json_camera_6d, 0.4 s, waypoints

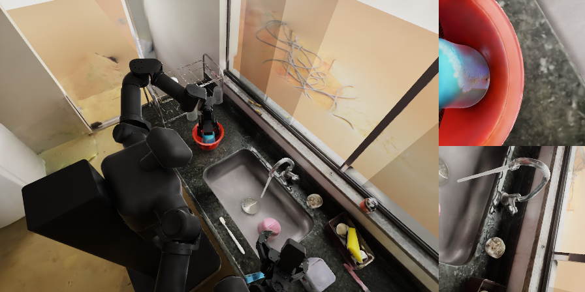R 220 307 720, 43 -19 88, 83 46 -30, 95. L -63 -51 1264, -1 59 81, -100 4 -4, 65. Camera 1181, 0 -59 -81
{"right": {"position": [0.220, 0.307, 0.720], "rotation": [0.353, -0.864, -0.358, 0.833, 0.465, -0.300], "gripper": 0.095}, "left": {"position": [-0.063, -0.051, 1.264], "rotation": [0.056, 0.810, -0.584, -0.998, 0.042, -0.038], "gripper": 0.065}}

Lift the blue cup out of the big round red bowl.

{"right": {"position": [0.220, 0.307, 0.720], "rotation": [0.353, -0.864, -0.358, 0.833, 0.465, -0.300], "gripper": 0.095}, "left": {"position": [-0.061, -0.052, 1.264], "rotation": [0.057, 0.809, -0.585, -0.998, 0.046, -0.035], "gripper": 0.024}}
